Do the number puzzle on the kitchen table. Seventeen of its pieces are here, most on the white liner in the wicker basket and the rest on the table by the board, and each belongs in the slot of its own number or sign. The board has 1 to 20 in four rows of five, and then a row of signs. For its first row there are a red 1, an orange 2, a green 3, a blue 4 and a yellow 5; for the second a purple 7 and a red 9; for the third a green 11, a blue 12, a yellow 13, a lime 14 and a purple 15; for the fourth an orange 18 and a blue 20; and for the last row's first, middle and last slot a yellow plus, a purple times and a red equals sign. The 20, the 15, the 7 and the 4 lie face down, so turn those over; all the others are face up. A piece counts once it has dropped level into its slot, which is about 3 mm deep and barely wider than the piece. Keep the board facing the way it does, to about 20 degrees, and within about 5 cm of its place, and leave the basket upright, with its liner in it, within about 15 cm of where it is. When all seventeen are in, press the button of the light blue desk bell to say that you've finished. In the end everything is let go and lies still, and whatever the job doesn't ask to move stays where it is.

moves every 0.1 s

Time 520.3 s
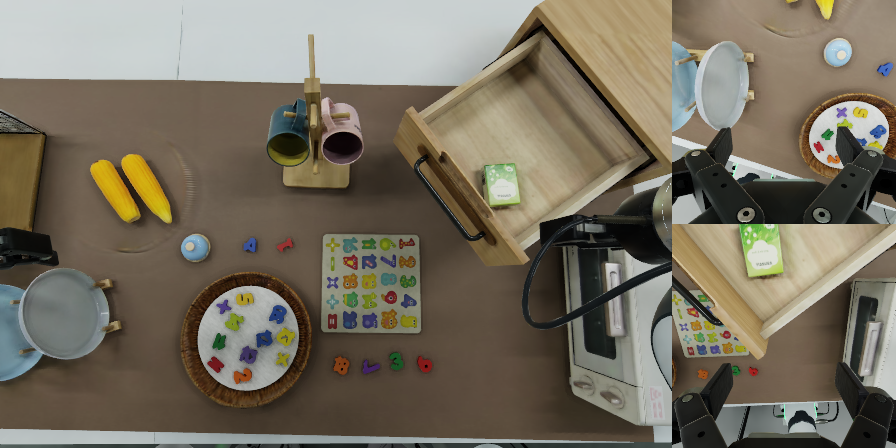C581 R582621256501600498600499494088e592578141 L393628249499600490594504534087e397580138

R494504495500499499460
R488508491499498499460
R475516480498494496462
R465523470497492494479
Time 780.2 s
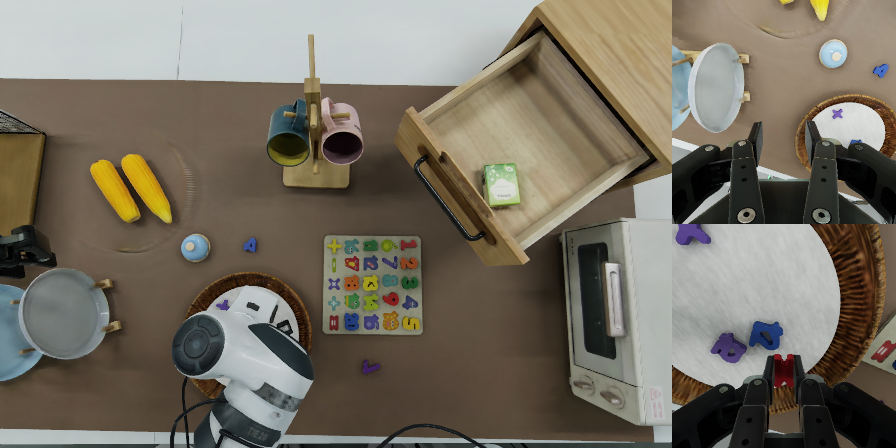C581 R470697213506599484593500537019e561594161 L396628251499599490594504534039e397580140

R574503510501529500490
R564502508501525501490
R555502507500521501490
R545504506500516501490
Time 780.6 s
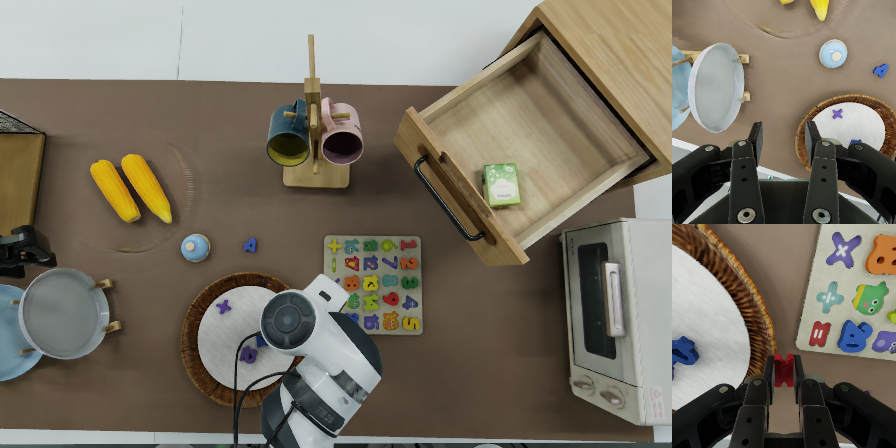C581 R492699218503598483599499510019e571586155 L396628251499599490594504534039e397580140

R536506506500512501490
R522512503500508501490
R510516500500505502490
R499516498
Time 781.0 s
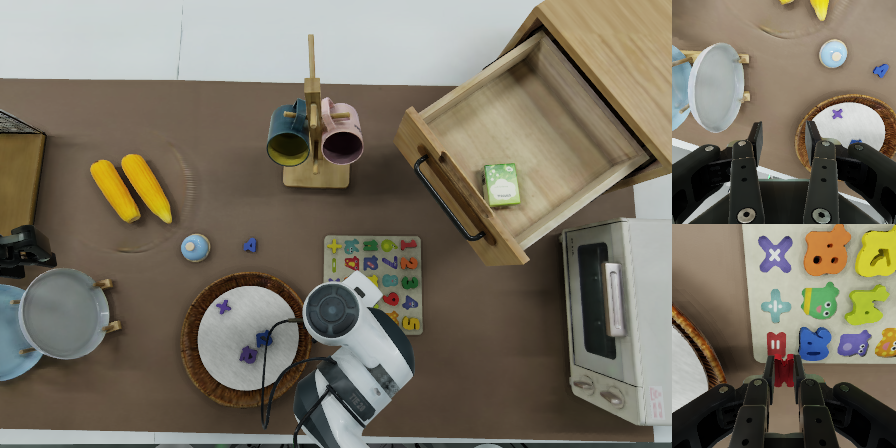C581 R502704219502598483600498500019e574584153 L396628251499599490594504534039e397580140

R492514497
R489510498
R487507499
R486505500
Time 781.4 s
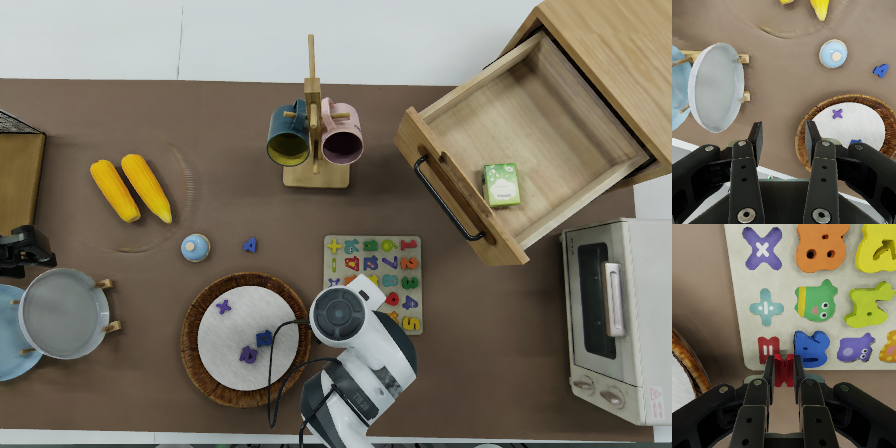C581 R504708218501599483600499499019e574584153 L396628251499599490594504534039e397580140

R485504501
R485503501
R485502502
R485501502
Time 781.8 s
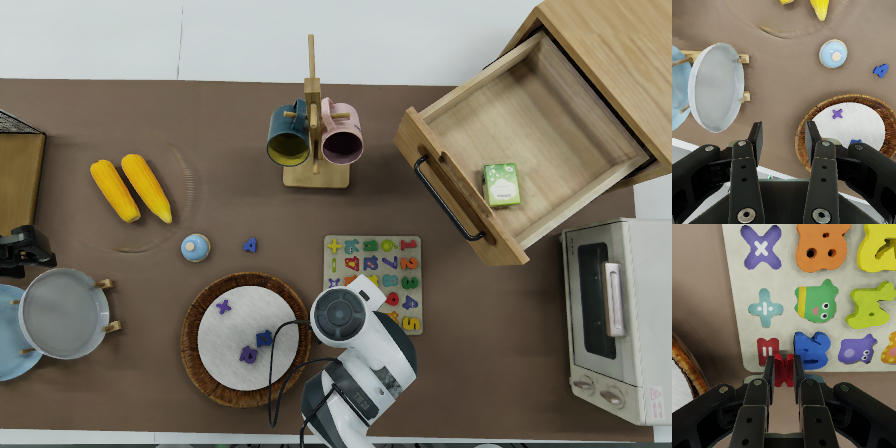C581 R504708218501599483600499499019e574584153 L396628251499599490594504534039e397580140

R485501502
R485500502
R486500501
R487499501
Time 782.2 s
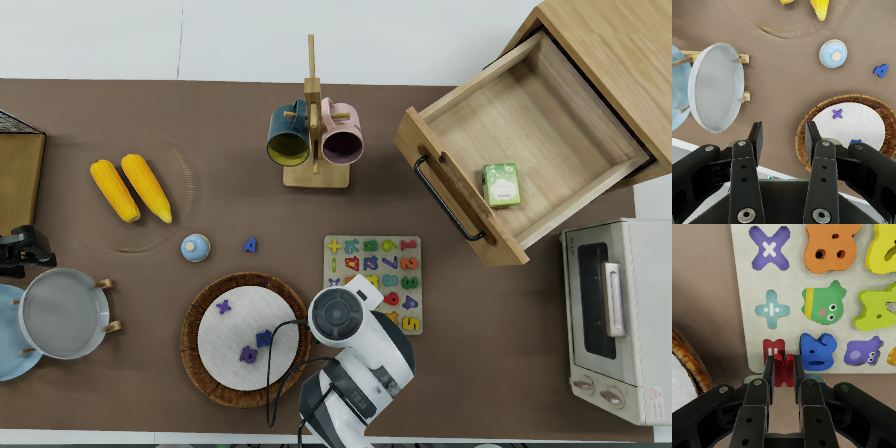C581 R502709218500599483600500499019e574585154 L396628251499599490594504534039e397580140

R490499501
R495499501
hold
hold
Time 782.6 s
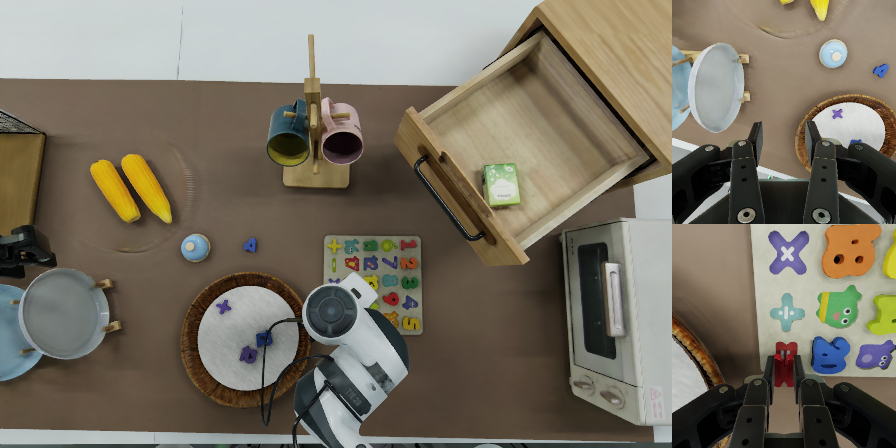C581 R499709219499599483600501500019e573585155 L396628251499599490594504534039e397580140

R502499499
R503499498
R503499498
R503499498
R503499499
R502499499
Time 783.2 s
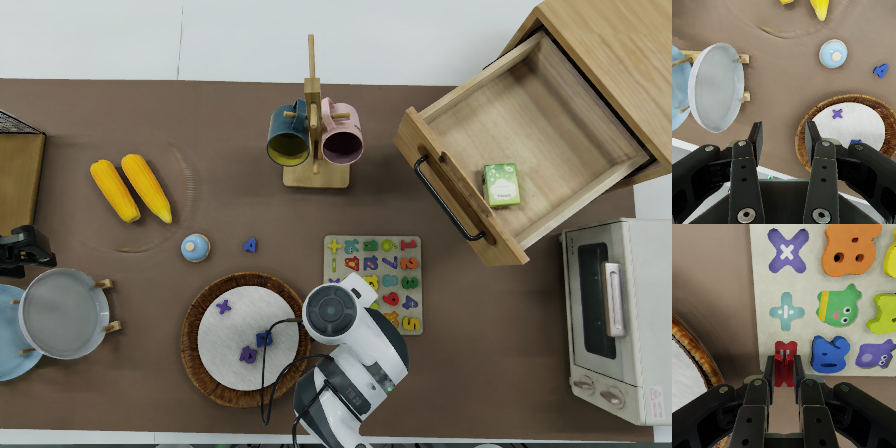C581 R500709219499598483600500500019e573585155 L396628251499599490594504534039e397580140

R502499500
R502499500
R501499500
R502500502500503500490
R502501504500507500490
R502502505500507500490
R501503504501506499490
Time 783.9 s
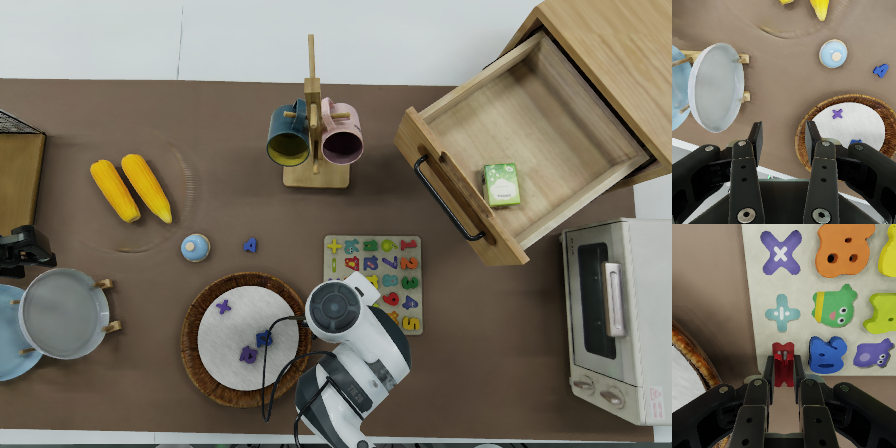C581 R500709219499598482600501497019e573585155 L396628251499599490594504534039e397580140

R500503503501504499490
R499503502501504500490
R499504502501503500490
R499504502501503500490
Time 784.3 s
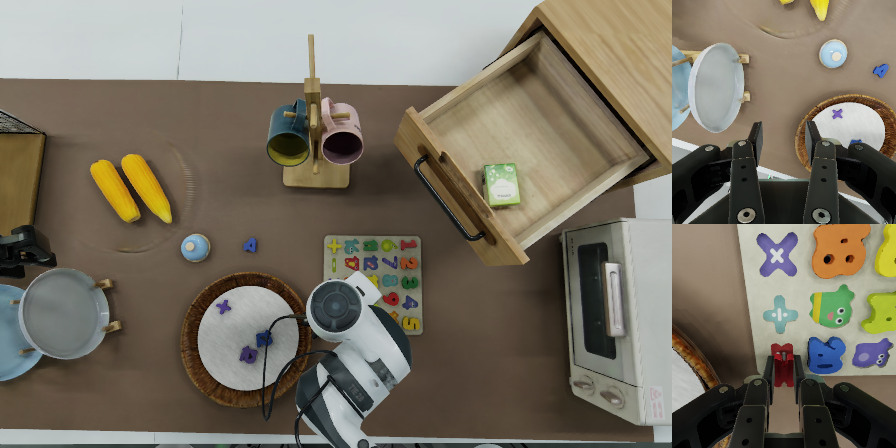C581 R500709219499598482600500496019e573585155 L396628251499599490594504534039e397580140

R499504502501503500490
R499504503
R499504503
R499504503
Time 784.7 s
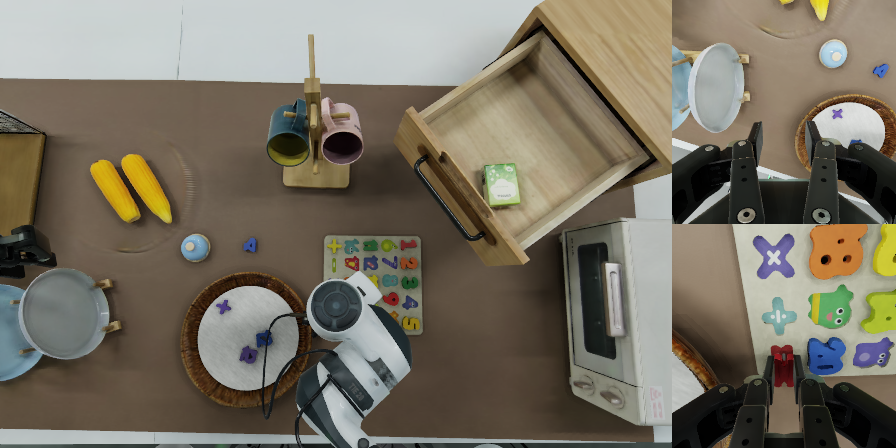C581 R500709220498598482600500493019e573586156 L396628251499599490594504534039e397580140

R499503502
R500502501
R500501501
hold
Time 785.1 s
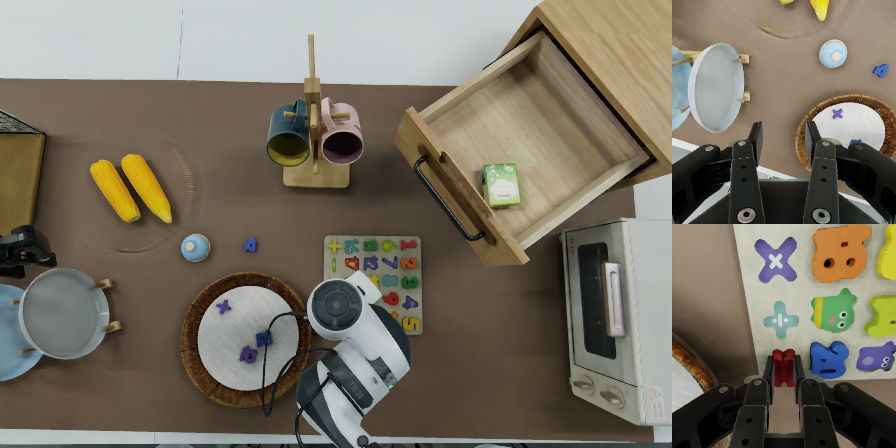C581 R500710220498598482600501493019e573586156 L396628251499599490594504534039e397580140

hold
hold
hold
hold
R501500500
R501500501
R501500501
R501500501
R501500500
R501500500
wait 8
R500500500500500499514
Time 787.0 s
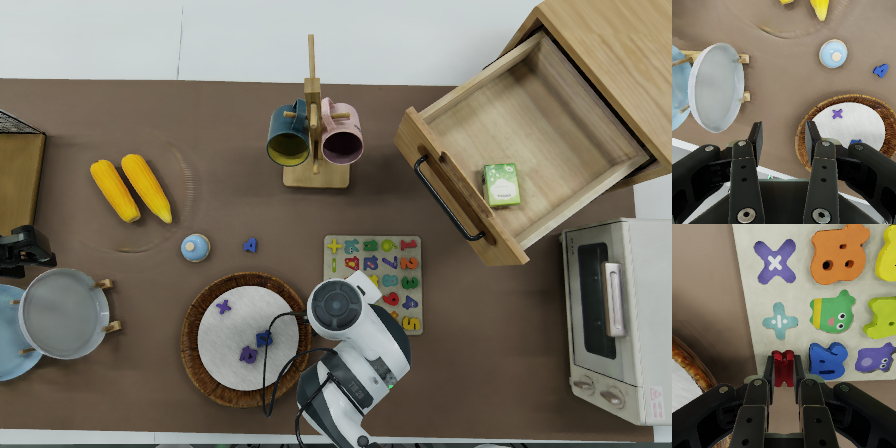C581 R500710220498598483600501493019e573586156 L396628251499599490594504534039e397580140

R500500500500500499509
R500500500500500500509
hold
hold
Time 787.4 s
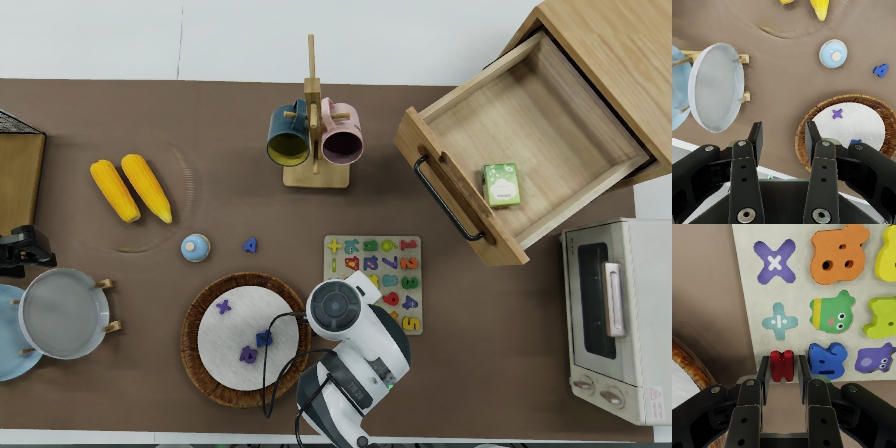C581 R500710220499599483600500493028e573586156 L396628251499599490594504534039e397580140

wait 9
R500497500
R500495500
R500492499501500500500
R500490499
R500488498504500500500
R500488497505500500500
R500491496508500499500
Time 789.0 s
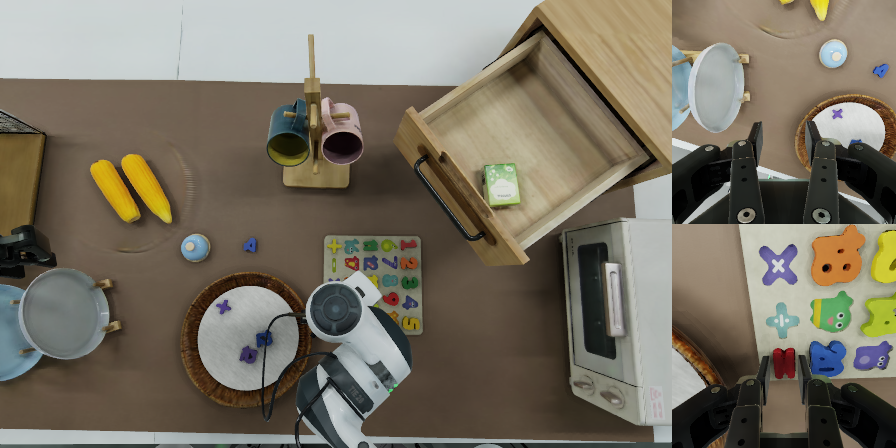C581 R500708221498599485600501493028e573585154 L396628251499599490594504534039e397580140

R502494494510501499500
R503497494510501498473
R504499493510500498473
R504500495509500499475
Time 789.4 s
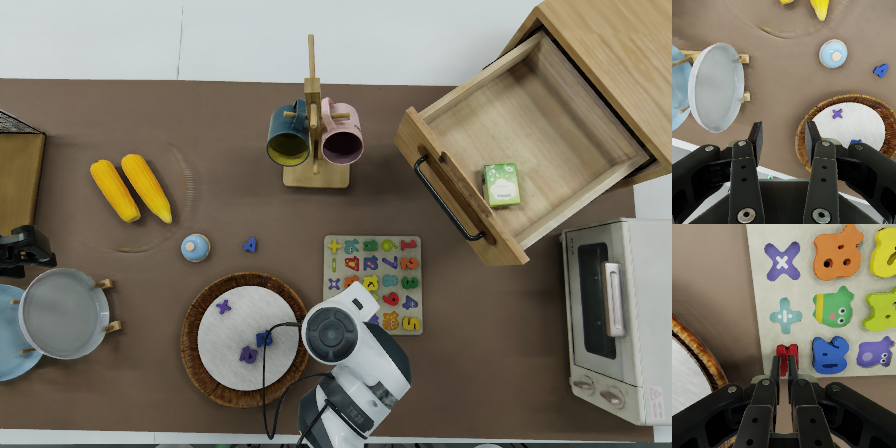C581 R499708220499600493600501493005e573584151 L396628251499599490594504534039e397580140

R504501496508500499491
R505502497506500499500
R505502498505500499500
R504501498504500499500
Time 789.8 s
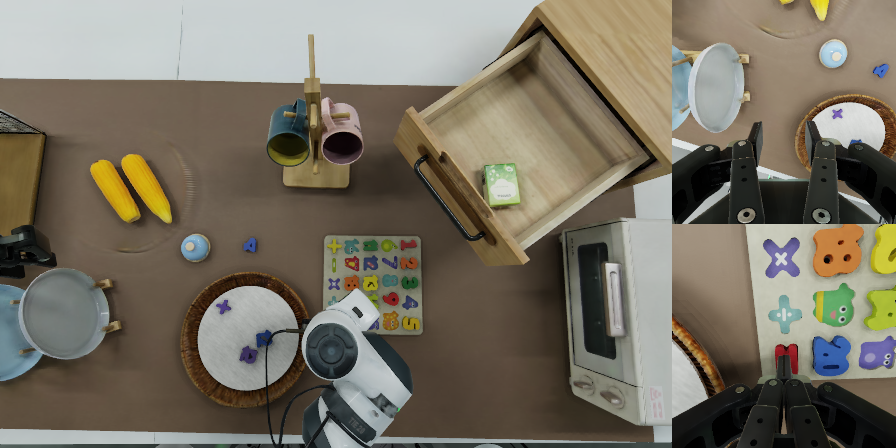C581 R499710219499600498600501493000e574583150 L396628251499599490594504534039e397580140

R504501499503500499500
R503500499
R503500499
R503501499
R503502499
R503502499
R503501499
R503501499
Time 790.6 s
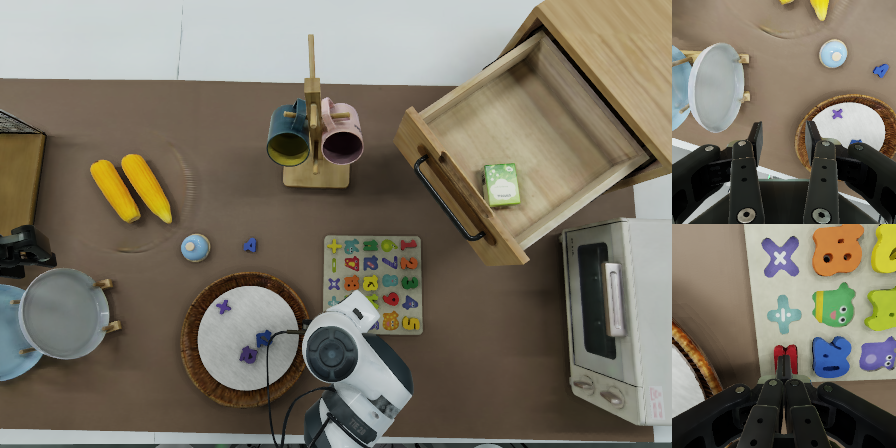C581 R499710219499600499600501493000e574583150 L396628251499599490594504534039e397580140

R503501499
R503501499
R503501499
R503501499
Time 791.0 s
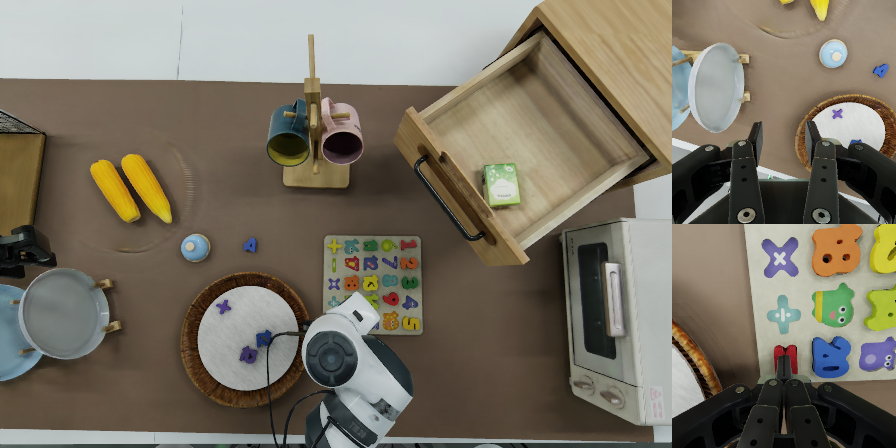C581 R500710219499600501600501493000e574583149 L396628251499599490594504534039e397580140

R503501499
R502501499
hold
hold
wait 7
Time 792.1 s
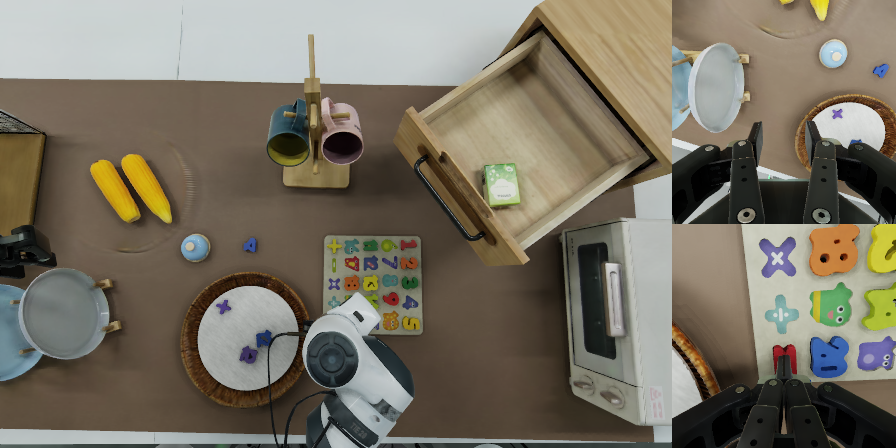C581 R500710219500600501600500493000e574583149 L396628251499599490594504534039e397580140

R501493499500500500539
R501485499500500500539
R493467503501496500538
R484451507502491501524
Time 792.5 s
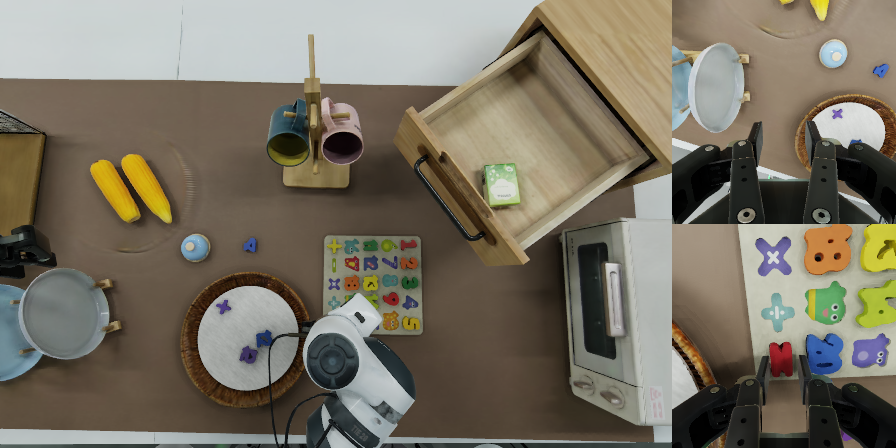C581 R501708219501600501600499494034e574582148 L396628251499599490594504534039e397580140

R461445516505483503511
R442447523507476504500
R431462527507473503500
R427478529507473503500
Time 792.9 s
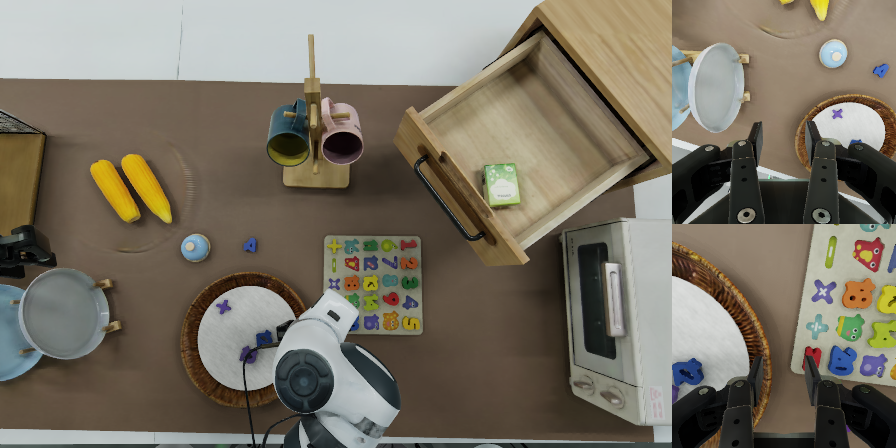C581 R488695224498599510599501515040e573582147 L396628251499599490594504534039e397580140

R430494530505475502500
R433505531504478502500
R439509530503482502500
R444509528502485502500
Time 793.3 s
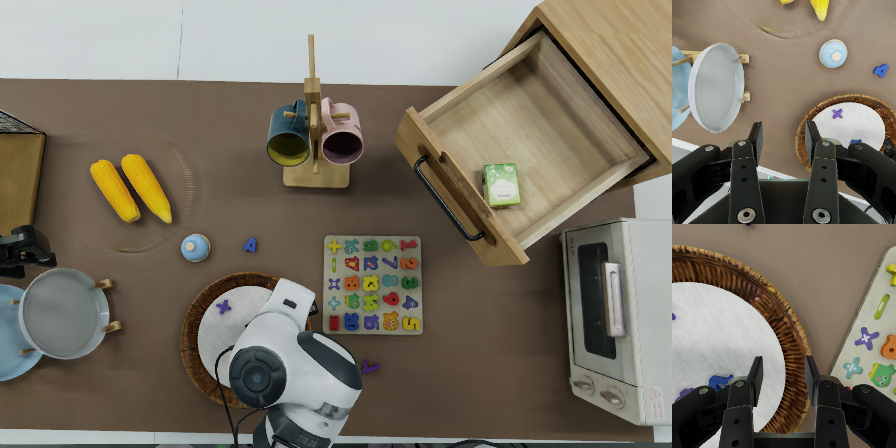C581 R474696230496599515594499535040e566588155 L396628251499599490594504534039e397580140

R450506525502488503500
R456503523501491503500
R464500519501494503500
R471498517500495502500
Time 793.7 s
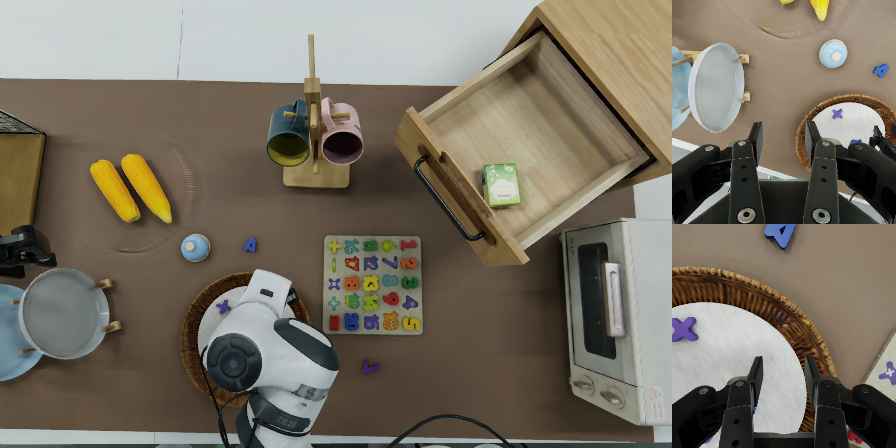C581 R465699234494599516591499542040e562593161 L396628251499599490594504534039e397580140

R478496513500496502500
R483495511500497501500
R487494510
R489494508
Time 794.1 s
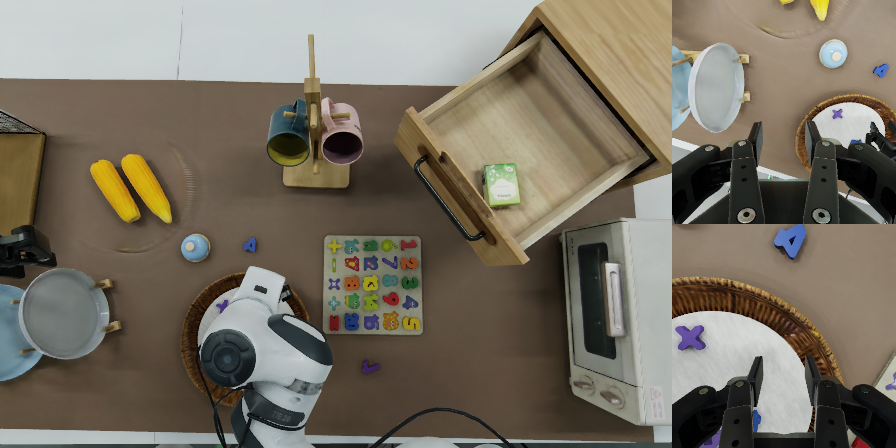C581 R463700235493598516590499543040e560594162 L396628251499599490594504534039e397580140

R490494508
R490494507
R491494507
R493496505
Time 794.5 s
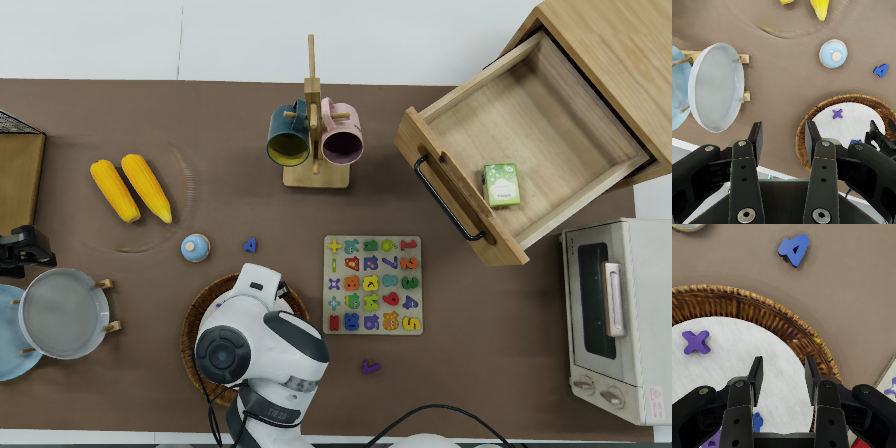C581 R461698237493598516590499544040e560595163 L396628251499599490594504534039e397580140

R496498503
R498500501
hold
hold
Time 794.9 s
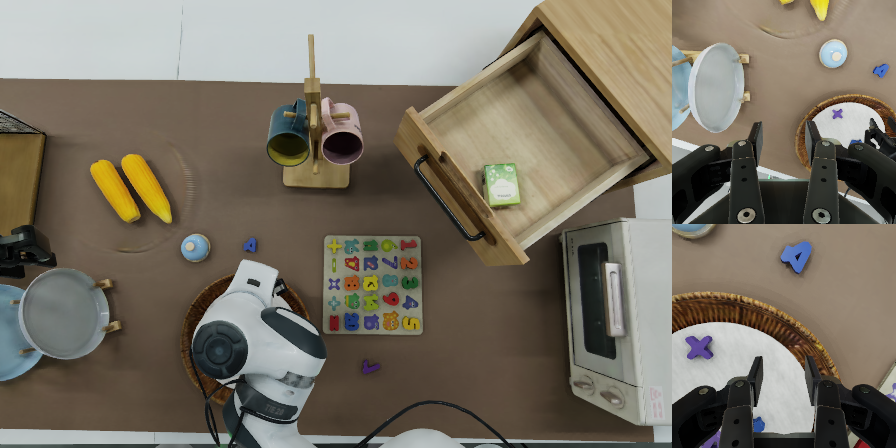C581 R460698238493598516589499545040e559596164 L396628251499599490594504534039e397580140

R501499498
R501499498
R501499498
R501499498
R501499498
R501499498
R501499498
R493500495
R486501492
R472503487
R460506485
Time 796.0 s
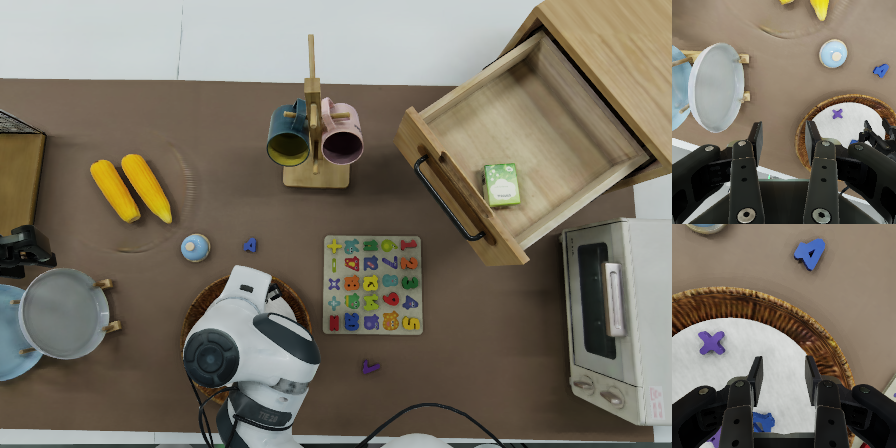C581 R456698235492598516589500546040e557597163 L396628251499599490594504534039e397580140

R455509486
R455512489
R461514495
R467514500
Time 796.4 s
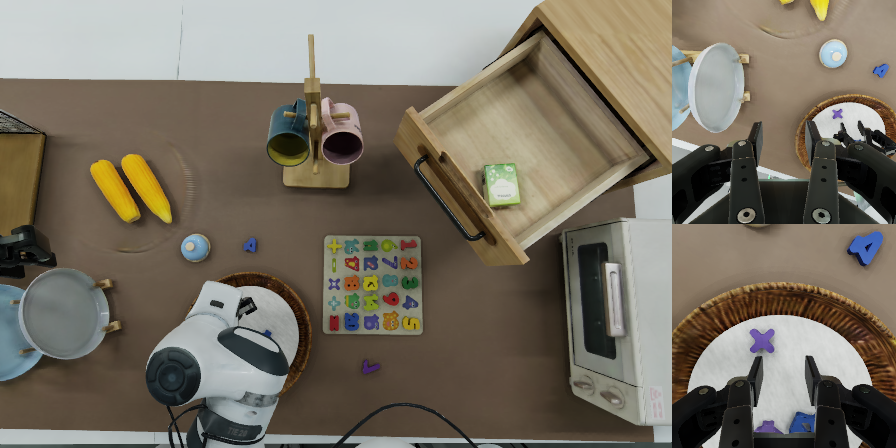C581 R444700228492599514589501546040e551602164 L396628251499599490594504534039e397580140

R476513504502502500500
R482512506502502500500
R488511508502503500500
R492510509502503499500
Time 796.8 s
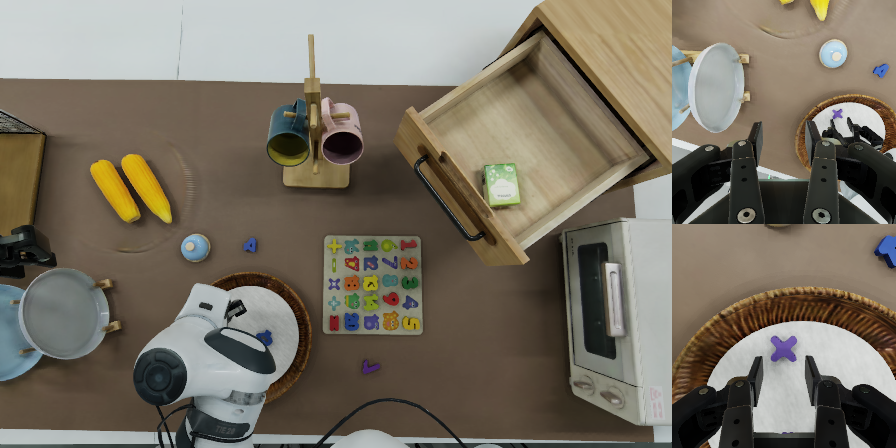C581 R439703227491599513589502546040e547605165 L396628251499599490594504534039e397580140

R495509509503502499500
R496509508503502499500
R497510508503502499500
R497510508503502499500
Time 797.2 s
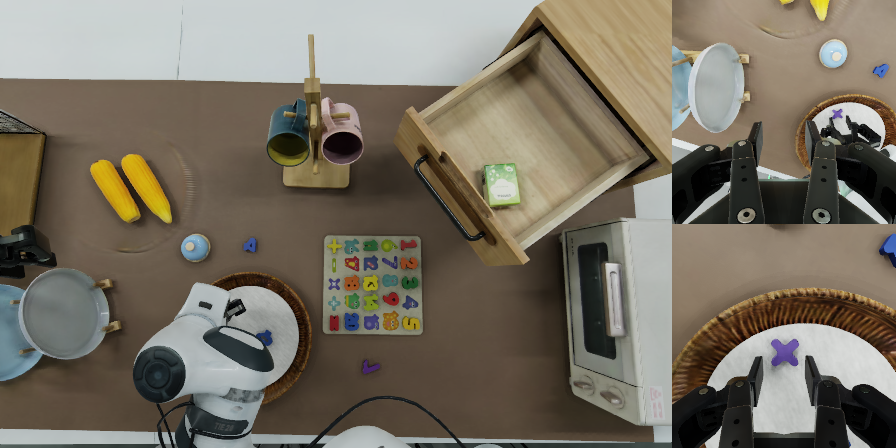C581 R439704227492599513589501546040e546606165 L396628251499599490594504534039e397580140

R497510508503502500500
R497510508503502500500
R496509508503502500500
R496509508503502500500
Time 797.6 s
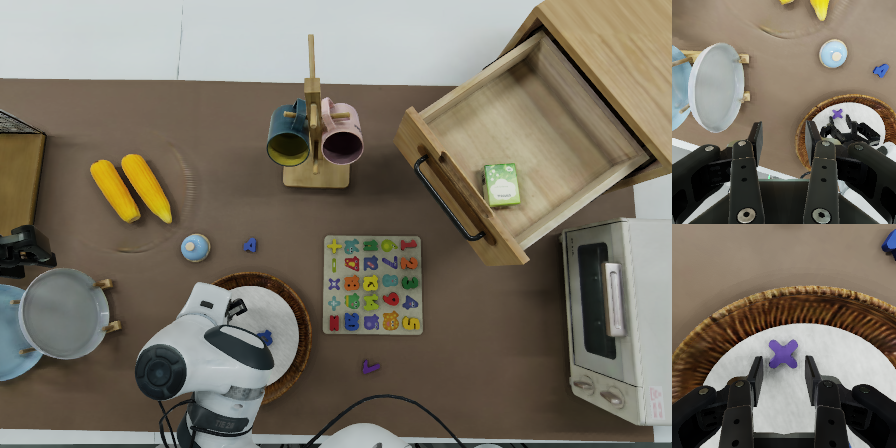C581 R439706227493599513589501545040e546607166 L396628251499599490594504534039e397580140

R495507508503501501500
R495506508503501501500
R495504508503501501500
R495504508503501501500
R495504508503501501500
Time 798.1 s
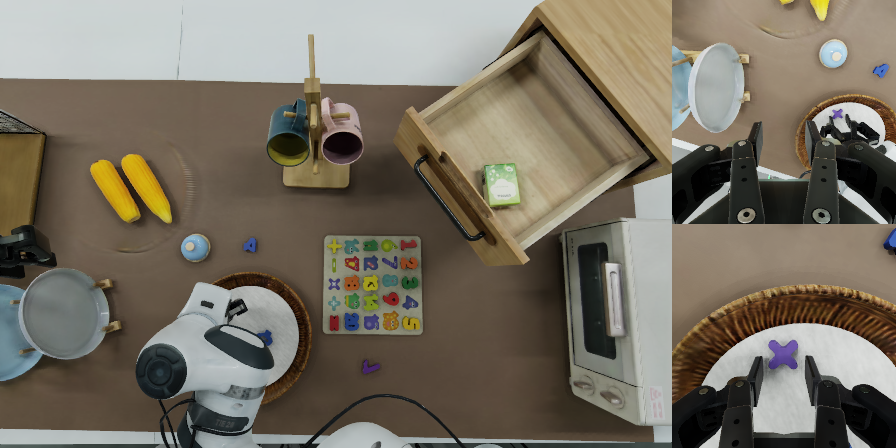C581 R439707227493599513589500545040e546608166 L396628251499599490594504534039e397580140

R495504508503501501500
R495504507503501501500
R496503504
R497502502
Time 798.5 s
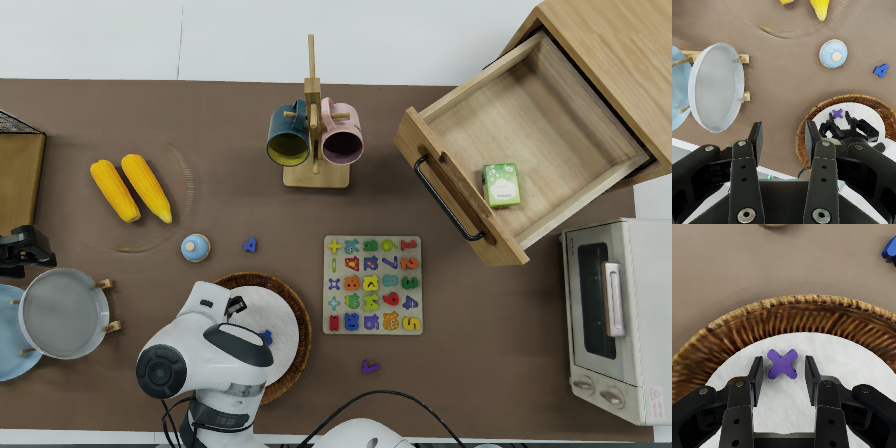C581 R438708229492599515589500545040e545609166 L396628251499599490594504534039e397580140

hold
hold
hold
hold
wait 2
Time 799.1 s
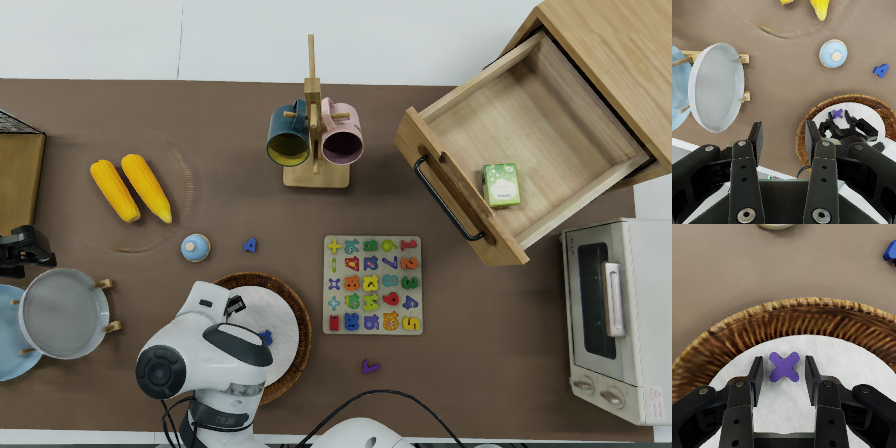C581 R438708229492598516589500545040e545609167 L396628251499599490594504534039e397580140

R501500499500500500460
R501500499500500500460
R501500499500500500463
R501500500500500500475
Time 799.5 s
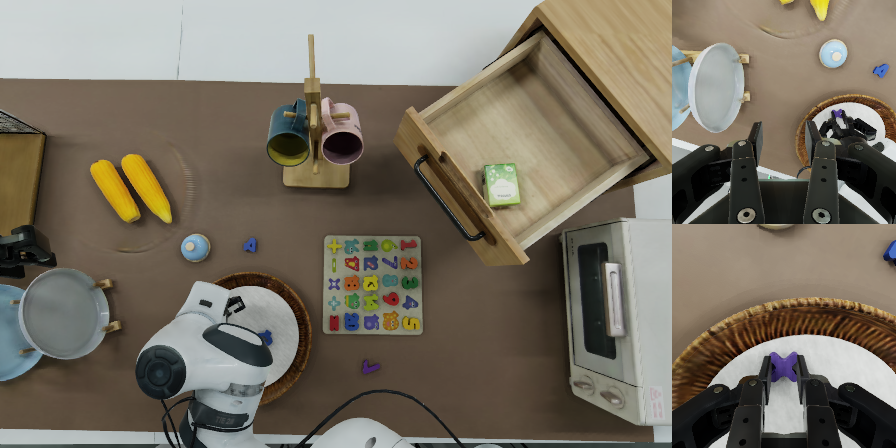C581 R438708229492598516589500545025e545609166 L396628251499599490594504534039e397580140

R501499500500500500475
R501499500500500500475
R501499499
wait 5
R501492499
R501485499
R513473501498503500490
R524464503496506499490
R550470506491511498490
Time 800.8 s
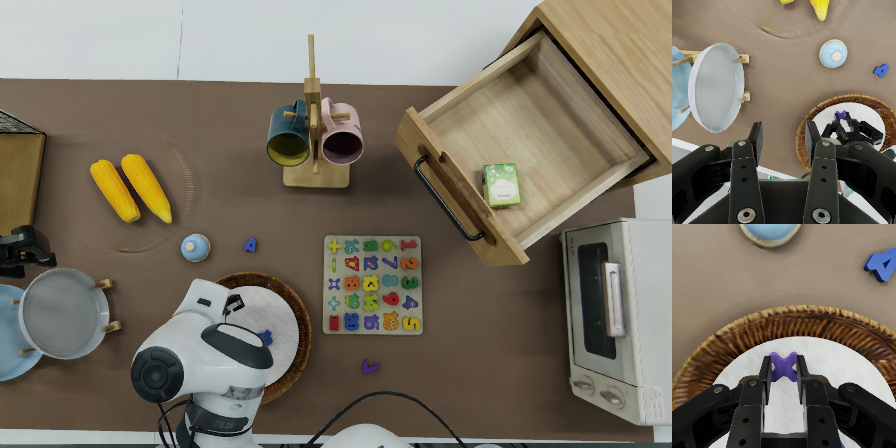C581 R440701232492598517591501542025e548606166 L396628251499599490594504534039e397580140

R572479507487516497490
R585491507485519496490
R589498505484521496490
R583501501485520496490
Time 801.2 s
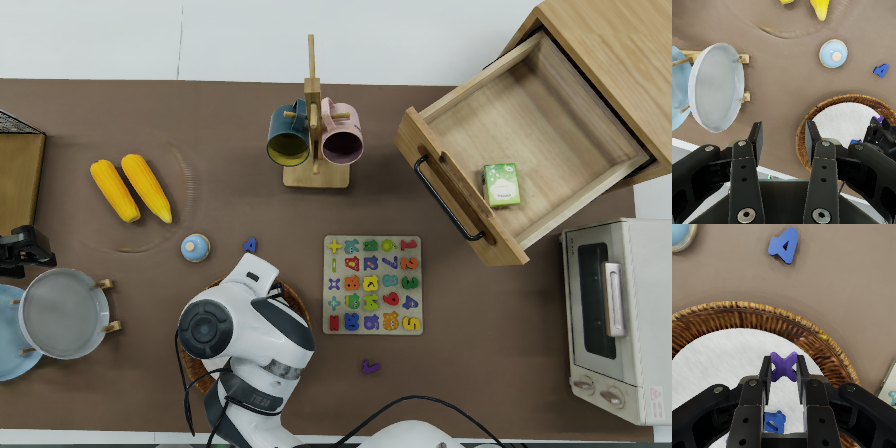C581 R462698238496600506597502523025e557599166 L396628251499599490594504534039e397580140

R577501498486519496490
R568501496487517496490
R561500495489515496490
R552501494490512497490
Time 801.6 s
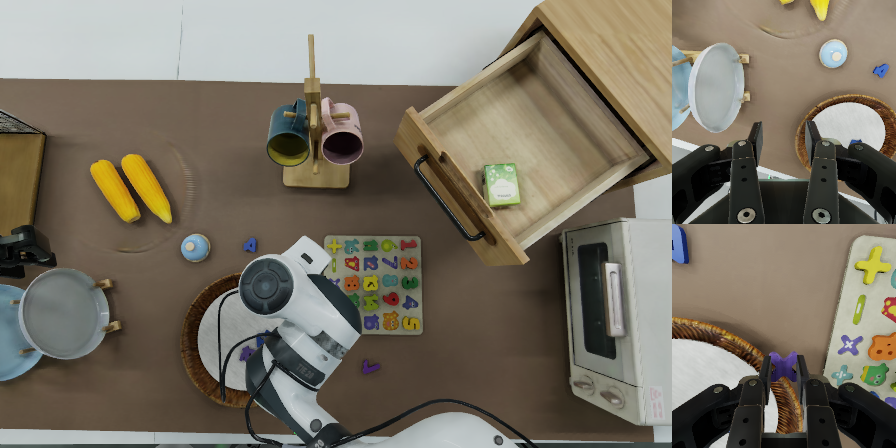C581 R482699241500600497600500506025e564594165 L396628251499599490594504534039e397580140

R546501493492509498490
R537505492493506499490
R530507492494504500490
R518509490495502500490
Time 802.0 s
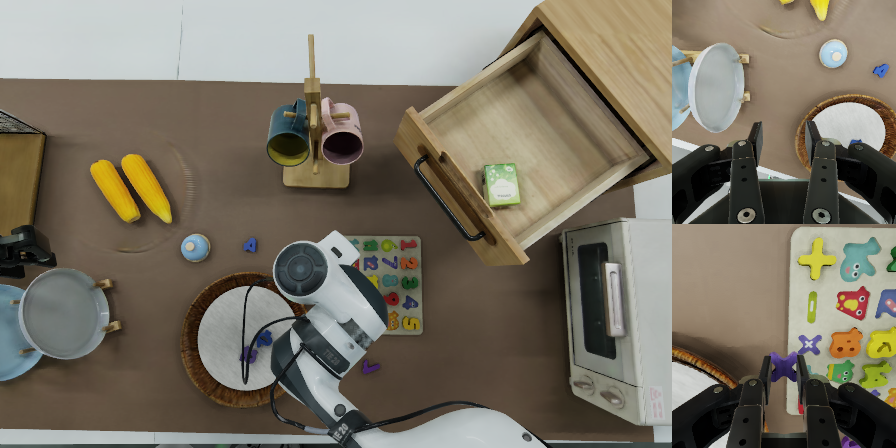C581 R493702241503600493600497499025e568592164 L396628251499599490594504534039e397580140

R509510490496501501490
R502508491497500502490
R499507493498499503490
R497505494498499503490
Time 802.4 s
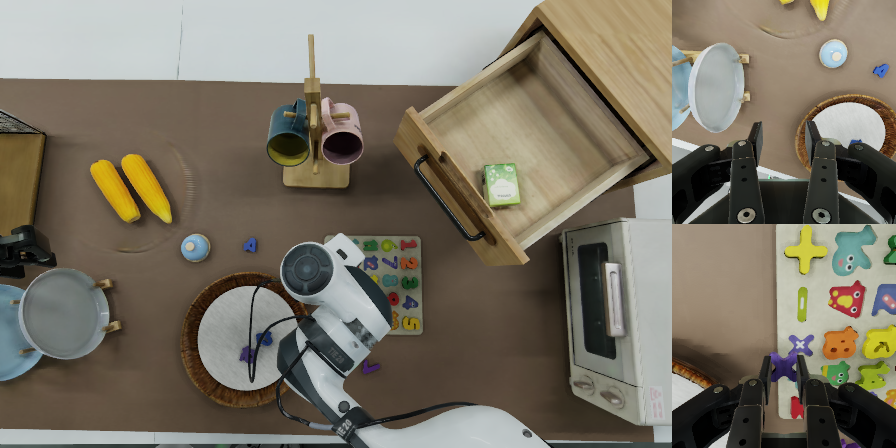C581 R495705240503600491600496498025e568592164 L396628251499599490594504534039e397580140

R497504495498500503490
R497502496498500502490
R497501496498500502490
R497500496498500502490
R497500496498500502490
R497500496498500502490
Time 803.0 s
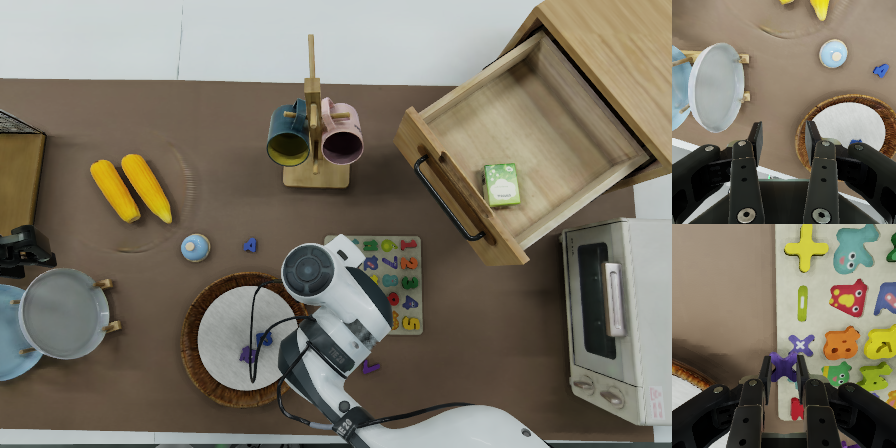C581 R495706240503600491600497498025e568592164 L396628251499599490594504534039e397580140

R497500497498499502490
R498500498
R498500499
hold
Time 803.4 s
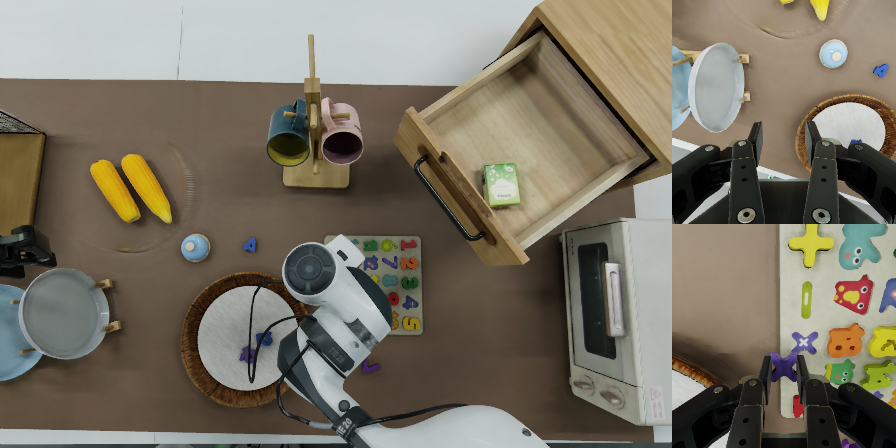C581 R495706239502599490600498498025e568592164 L396628251499599490594504534039e397580140

hold
hold
hold
hold
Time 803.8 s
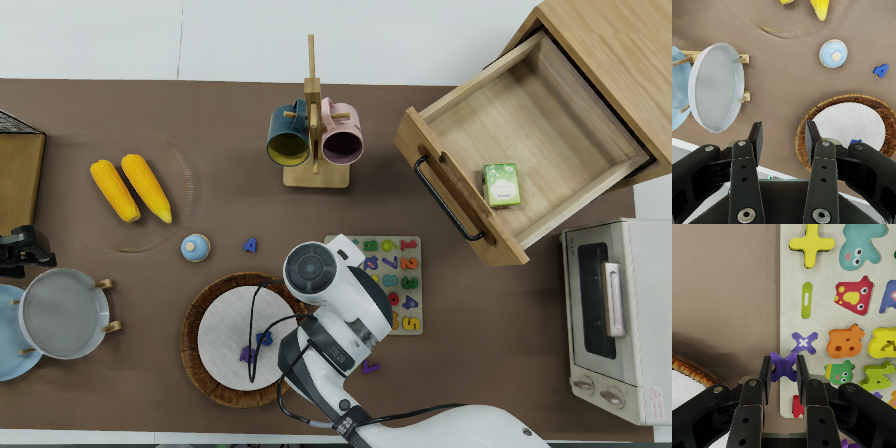C581 R495706239502599490600498499025e568592164 L396628251499599490594504534039e397580140

hold
hold
R502501501507500501490
R504502502514499501490
R508502502520499501490
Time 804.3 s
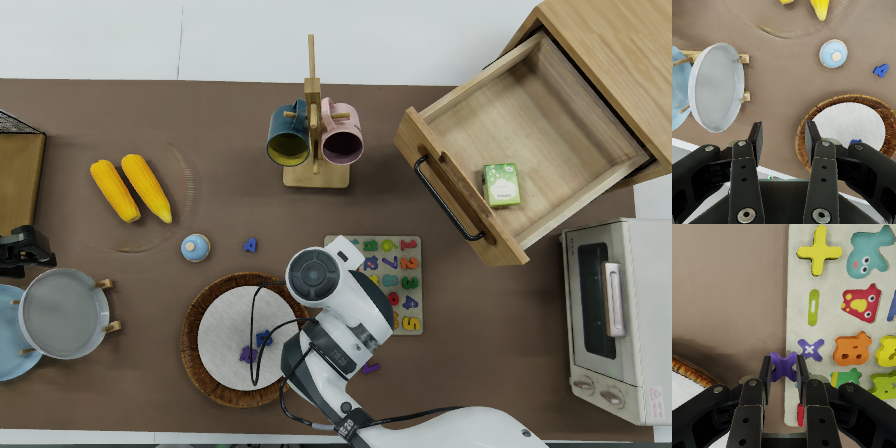C581 R494707241499600496600501500025e569591163 L396628251499599490594504534039e397580140

R513500500524499499490
R518498498520499498490
R523498498516500498490
R522498500510500498490
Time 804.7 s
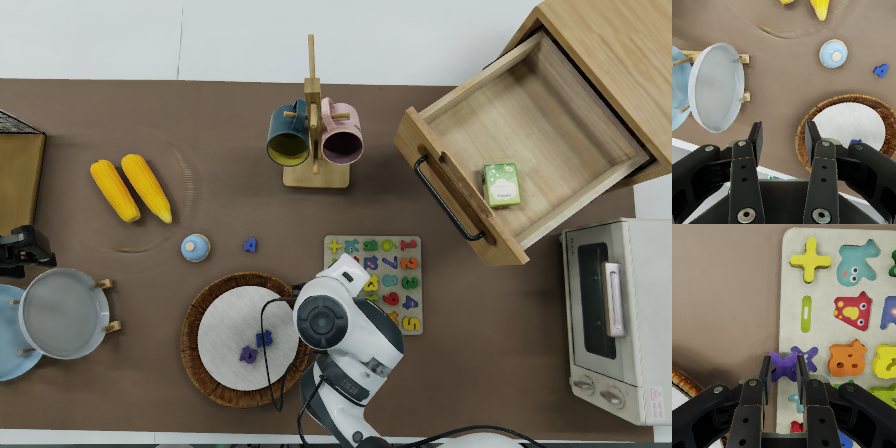C581 R496709241498599513600502502025e570588158 L396628251499599490594504534039e397580140

R519500502507501498490
R513499501505501498490
R508499501504501498490
R505498501504501498490
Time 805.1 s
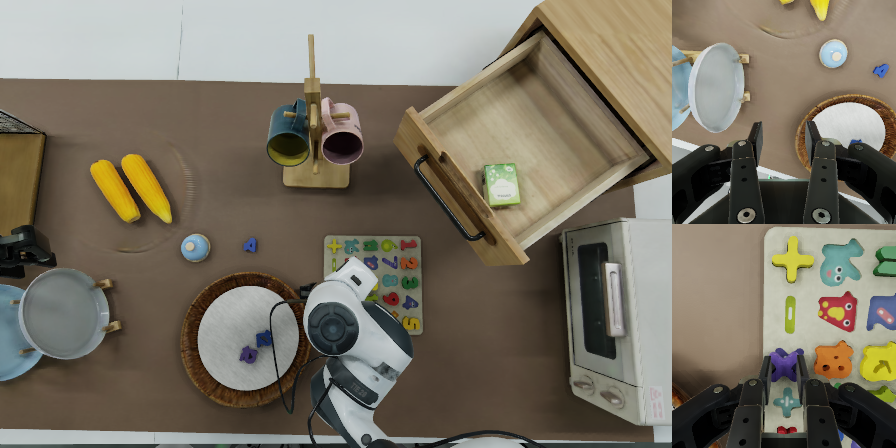C581 R499710241498599515600501502025e571587157 L396628251499599490594504534039e397580140

R504498501504501498490
R504498501504501498490
R504498501503501498490
R504498501503501498490
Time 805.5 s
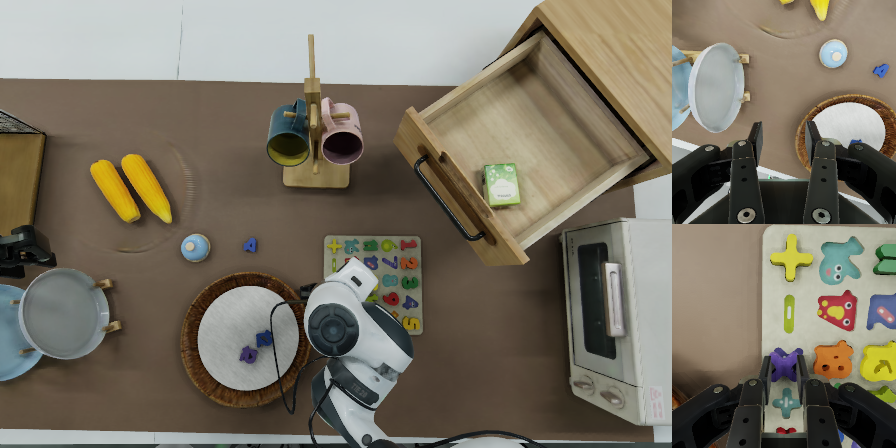C581 R499710241499599515600501501025e571587157 L396628251499599490594504534039e397580140

R504497502503500498490
R503498502503500498490
R503498502503500498490
R503498502503500498490
R502498501503501499490
R502498500
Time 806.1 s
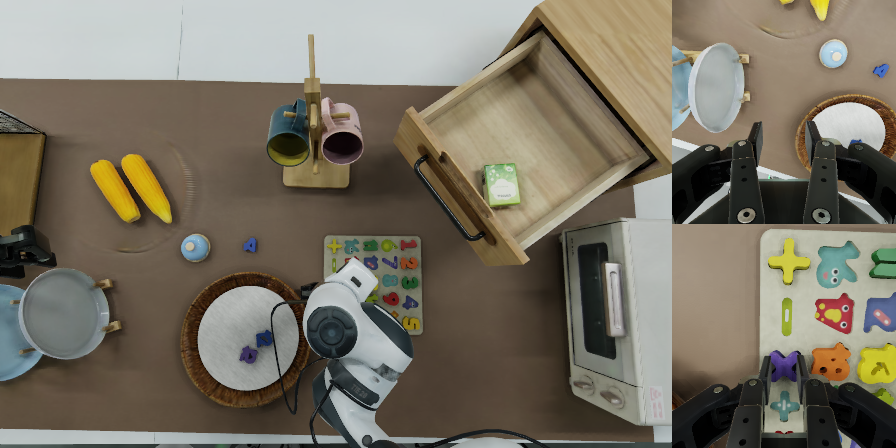C581 R500711241500599516600500501025e571587157 L396628251499599490594504534039e397580140

R502498499
R502499499
hold
hold
